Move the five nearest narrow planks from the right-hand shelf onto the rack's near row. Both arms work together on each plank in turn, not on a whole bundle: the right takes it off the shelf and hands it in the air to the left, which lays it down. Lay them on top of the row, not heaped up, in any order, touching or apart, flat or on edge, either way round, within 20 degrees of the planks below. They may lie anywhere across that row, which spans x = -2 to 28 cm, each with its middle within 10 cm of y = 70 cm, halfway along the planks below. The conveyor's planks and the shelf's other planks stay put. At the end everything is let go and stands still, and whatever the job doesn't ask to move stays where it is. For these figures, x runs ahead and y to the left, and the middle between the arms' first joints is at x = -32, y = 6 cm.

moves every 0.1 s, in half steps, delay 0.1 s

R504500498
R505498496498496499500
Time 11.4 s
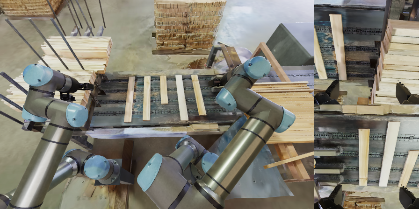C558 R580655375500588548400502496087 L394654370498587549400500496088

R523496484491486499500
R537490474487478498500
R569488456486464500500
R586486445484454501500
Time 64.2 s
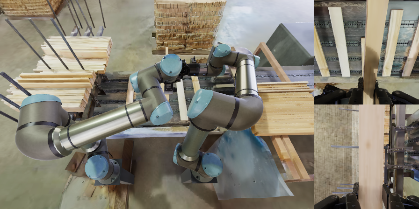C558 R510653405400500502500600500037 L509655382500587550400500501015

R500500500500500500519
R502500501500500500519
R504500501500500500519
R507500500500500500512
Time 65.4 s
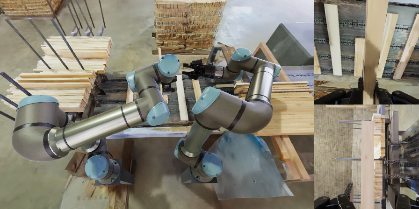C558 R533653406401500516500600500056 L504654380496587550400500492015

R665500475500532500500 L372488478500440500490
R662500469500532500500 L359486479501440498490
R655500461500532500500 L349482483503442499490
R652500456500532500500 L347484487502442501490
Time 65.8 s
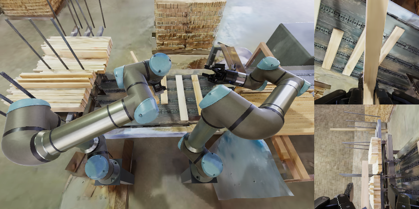C558 R567653402407500537500600500056 L479652376477587544412500453015

R646500450500532500500 L344488490499442502490
R644500446501532498500 L346490491500440500490
R638500440501532498500 L345494493500440500490
R635500438500532500500 L346496494502440501490
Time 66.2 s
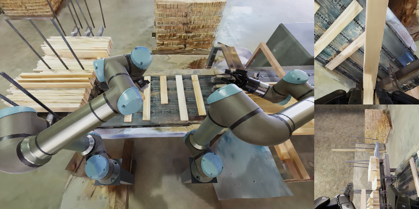C558 R593653393417500555500600500056 L451650374462586533435500424015

R631500433500532500500 L345500496502440501490
R628500430500532500500 L345500496502440501490
R624500425500532500500 L345500496500442500490
R623500424500532500500 L345500496500442500490
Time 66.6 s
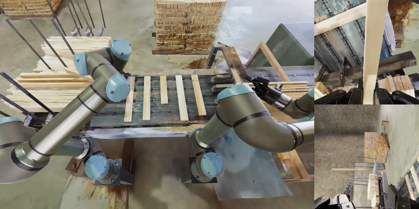C558 R615653382428500569500600500056 L426650374452586519463500407015

R620500420500532500500 L347500499500450500490
R620500417500532500500 L346502501499456502490
R616500412500532500500 L347502504500474500490
R614500408500532500500 L348502505500484500490
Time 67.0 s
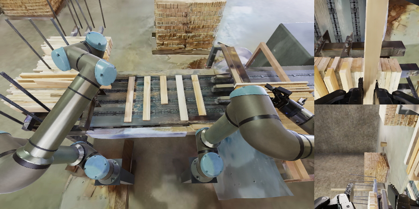C558 R639653366446500584500600500056 L394649373449586501498500400015

R608500402500532500500 L355500507
R608500399500532500500 L360500506
R604500394500532500500 L381502508
R603500389500532500500 L397504505
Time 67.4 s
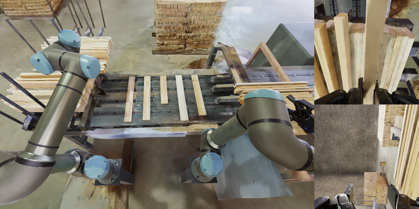C558 R659653348464500593500600500056 L368649374449586499502500400015

R596500382500534500500 L429504505
R592500377500534500500 L447506503
R580506380500530500500 L473518503
R571510386500528500500 L484528501
